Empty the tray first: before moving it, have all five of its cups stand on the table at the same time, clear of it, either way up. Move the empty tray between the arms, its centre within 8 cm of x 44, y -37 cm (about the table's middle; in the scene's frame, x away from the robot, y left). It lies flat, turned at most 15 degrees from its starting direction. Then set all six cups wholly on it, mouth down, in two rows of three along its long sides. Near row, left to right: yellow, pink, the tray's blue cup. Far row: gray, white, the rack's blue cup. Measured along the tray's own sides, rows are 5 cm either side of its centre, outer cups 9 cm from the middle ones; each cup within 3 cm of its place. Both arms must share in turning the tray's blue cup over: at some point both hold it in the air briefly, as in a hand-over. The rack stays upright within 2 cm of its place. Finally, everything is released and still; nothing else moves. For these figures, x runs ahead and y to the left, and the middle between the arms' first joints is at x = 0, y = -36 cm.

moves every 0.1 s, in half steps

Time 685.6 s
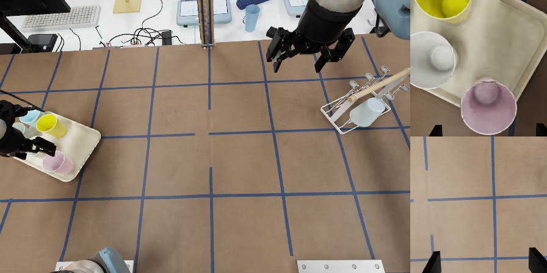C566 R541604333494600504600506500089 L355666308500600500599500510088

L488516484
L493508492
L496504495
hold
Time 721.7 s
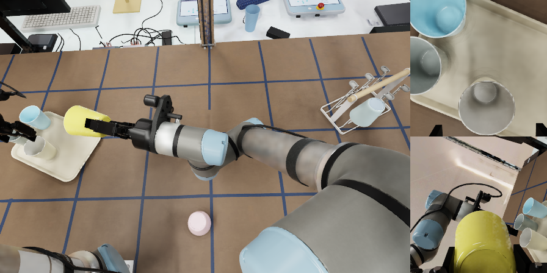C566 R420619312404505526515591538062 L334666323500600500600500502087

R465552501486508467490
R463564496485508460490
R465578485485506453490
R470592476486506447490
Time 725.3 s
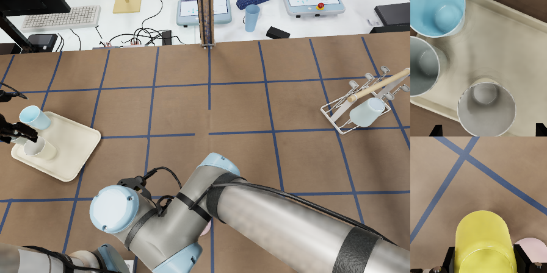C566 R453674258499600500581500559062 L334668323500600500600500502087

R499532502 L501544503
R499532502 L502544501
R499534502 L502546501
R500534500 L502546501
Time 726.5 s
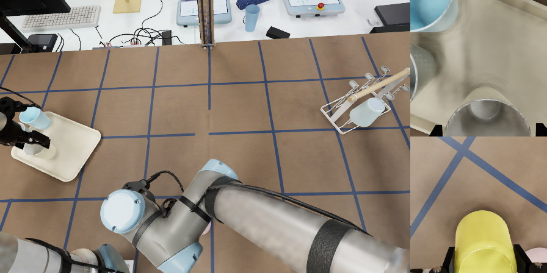C566 R453683258499600500581500559062 L334683323500600500600500502087

R500512500498500499526 L499520502500500500460
R500510500498500499527 L499514502500500500460
R500506500498500499527 L499508502500500500460
R500504500498500499526
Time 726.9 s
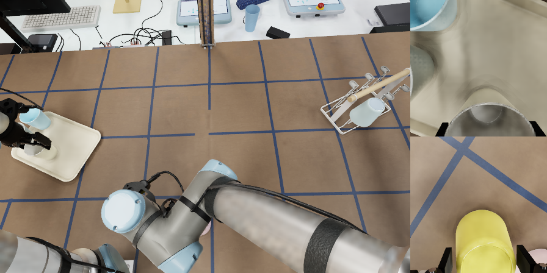C566 R453684258500600500581500559076 L334685323500600500600500502077

R500504500500500500520 L500502500500500500460
L500502500500500500460
R499474502 L501472498500500500460
R499444502 L501444498
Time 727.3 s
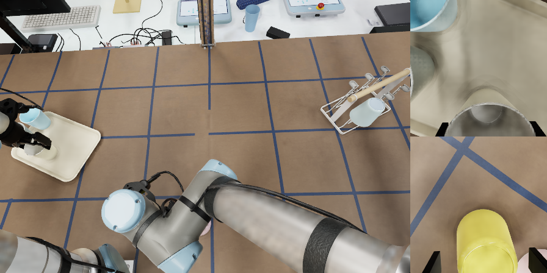C566 R453684258500600500581500559088 L335684323500600499600500502077

R489416519503502515500 L524416497496500486490
R479394539509502530500 L543392496494500474490
R468394555512500545500 L569392494491500458490
R462400566514500553500 L586398492489500449490
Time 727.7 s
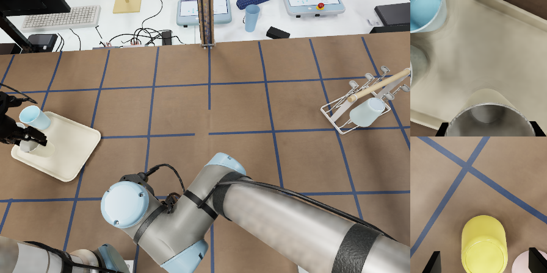C566 R451674262490599502581507559088 L339674322510599497600490502077

R459408571516500559500 L596404491488500443490
R457414574517500561500 L603408490486500438490
R456416576517500564500 L606410490484500437490
R458416577517500564500 L606412490485500435490
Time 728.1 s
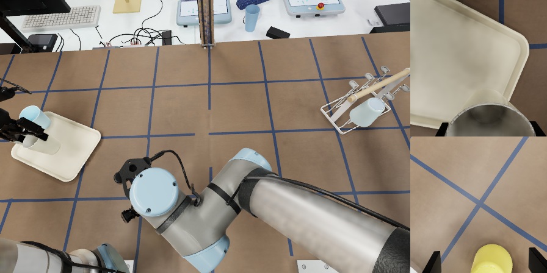C566 R445663271465593509577523560088 L352663321534594491594466503077

R458416577517500564500 L606416490485498435490
R458416577517500564500 L606416490485498435490
R458416577517500564500 L606416490485498435490
R458416577517500564500 L605416491483498436490
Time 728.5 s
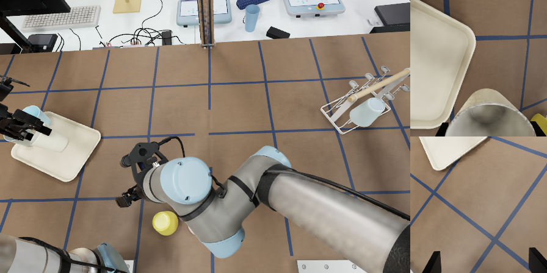C566 R440653281441580515569539562088 L365654320558580485581442506077

R458420577517500564500 L605416491483500436490
R459420575517500564500 L605416491483500436490
R459420575517500564500 L605416491485500435490
R460420574517498564500 L605414491485500435490
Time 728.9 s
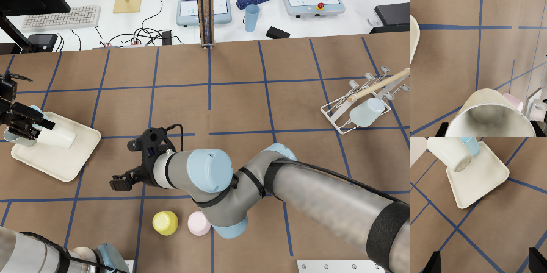C566 R434644290422560520556551565088 L378644318577560480563423511077

R461420575516498563500 L605414491485498435490
R461418575517498564500 L605414491485498435490
R461418575517498564500 L604416493484498434490
R461418575516500566500 L604416493483500436490
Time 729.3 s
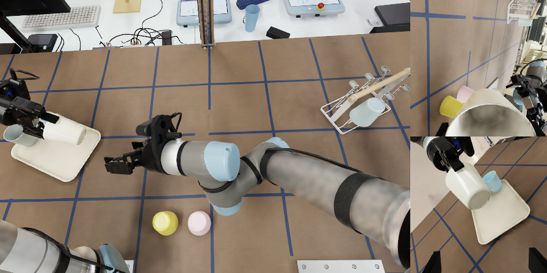C566 R429634300409535523541560569088 L390634317591535477540410517077

R462422573516500563500 L600418493484500437490
R464424569515500561500 L597420494485500439490
R468436558513500551500 L581432494487498449490
R475448546511498542500 L566444495489498458490
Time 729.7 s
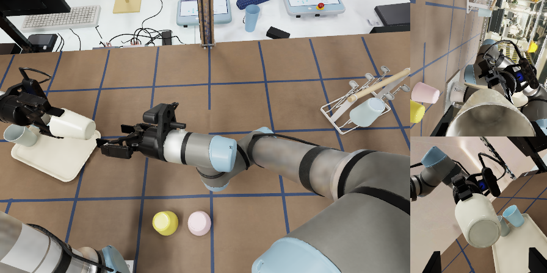C566 R425625309404510525525564573088 L402625316596510475516404523077

R484466530507498529500 L544460499493498471490
R490478518504498518500 L528476499496500482490
R495488509501500510500 L516486500499500490490
R498494504 L509492500
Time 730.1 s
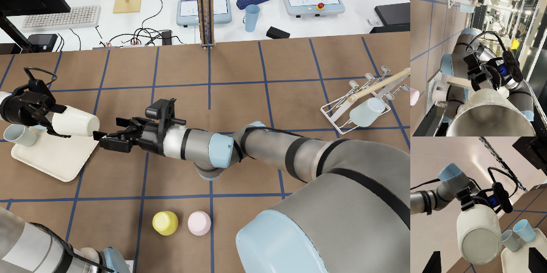C566 R423622311403501524519564574088 L406622316597501476507403525077

L504496500
hold
hold
hold
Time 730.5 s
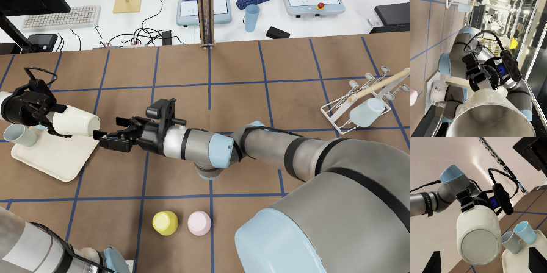C566 R423621312403500525519565574088 L407621316597500476506403525077

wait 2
R490500501 L505500498
R480498503 L514500496
R469498506 L521500495
R467498507 L524500493
R469498506 L522498494
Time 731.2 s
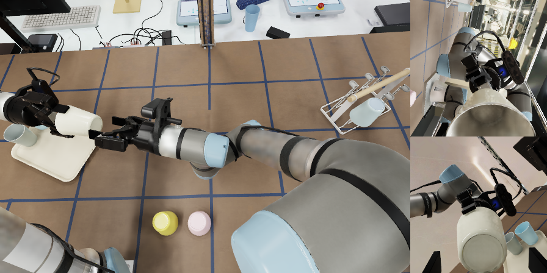C566 R420621312403500525519565574088 L409622315597500476506403525077

R471498507 L521498495
R472500505 L519498494
R479500505 L514500496
R485500503501500498460 L509500496
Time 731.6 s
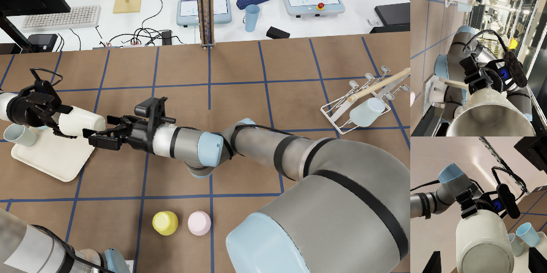C566 R417621313403500525519565574088 L411621315597500476506403525077

R490500501501500498460 L505500498
R495500502500500500460
hold
R499502502500500500460
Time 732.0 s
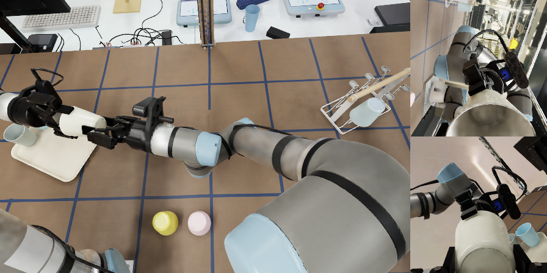C566 R416621313403500525519564574062 L411622315597500476506403525077

R500500500500498500460
R500500500500498500460 L501498498500500500514
R500500500500498500460 L501498498500500500510
L501498498500500500510
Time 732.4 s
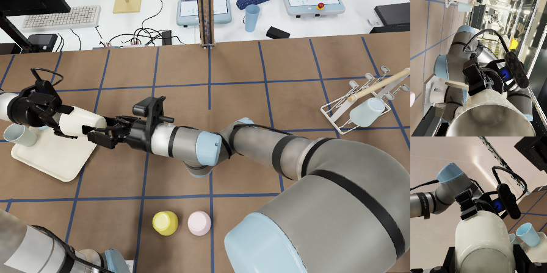C566 R416621313403500524518564574062 L411621315597500476506403525079

L501500498500500500510
R514490496 L485488503500500500508
R530480491 L468478508
R538474489 L460472510
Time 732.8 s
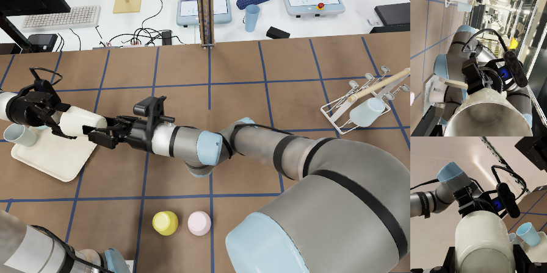C566 R417620313403500524518564574062 L410620315597500476506403525087

R542468489 L455470512
R534474491 L464478508
R523482495 L474486506
R514488496 L485492503
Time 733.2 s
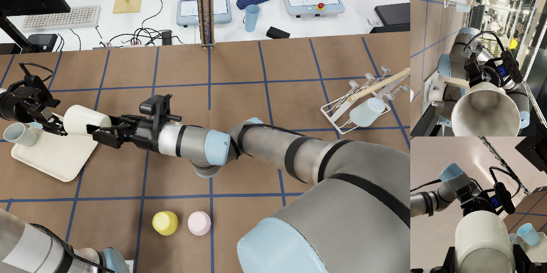C566 R421617312403500524518565574062 L406617316597500476506403525087

R508494498 L490498501
R505496498 L495500502
R503496499 L495500502
R503496499
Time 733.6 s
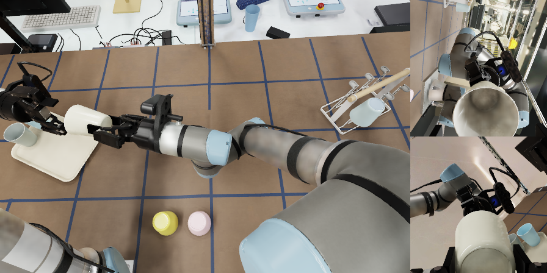C566 R422617311403500524518565574062 L405617316597500476506403525087

hold
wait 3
L501504498
L495514497503502504500
L488528493508504511500
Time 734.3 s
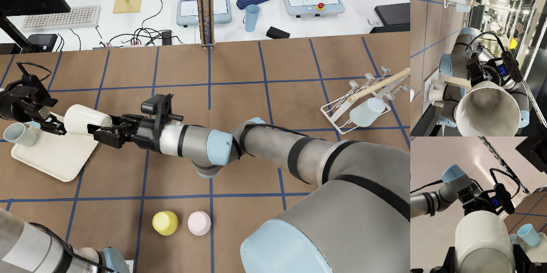C566 R422616311403500524518564574062 L405617316597501476507403524087

L475548491514508517500
L463568489519512524500
L449586488526514532500
L434604491531516540500
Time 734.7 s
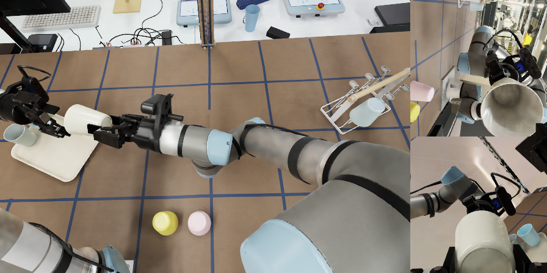C566 R422616311403500524518564574062 L401625315595511472516403517087

L416618495533518548500
L398630503536520554500
L380638512537520561500
L360640522538518569500
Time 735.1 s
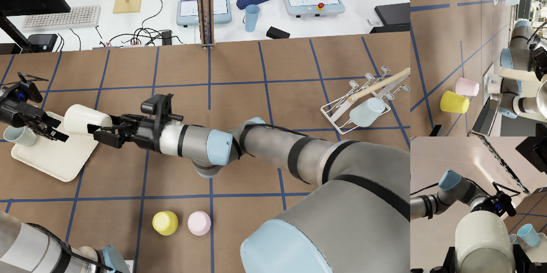C566 R422616311403500524518564574062 L389640315588535468537407501087

L341638532539516574500
L324630543539514578500
L310618551540512581500
L298602561538508585500
